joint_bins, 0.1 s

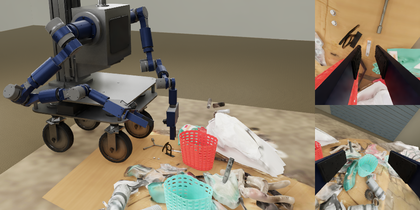R joints -137 68 121 -144 32 34 -15, 396 -410 365, 94 -2 -35, 10 -94 33, 86. L joints -107 -108 152 -60 -6 83 108, 358 62 93, 1 0 -100, -17 99 0, 26. Camera 898 -1678 939, -32 88 -34, 94 34 0

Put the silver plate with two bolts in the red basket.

128 128 128 128 128 128 128 255 132 123 117 141 138 119 136 71
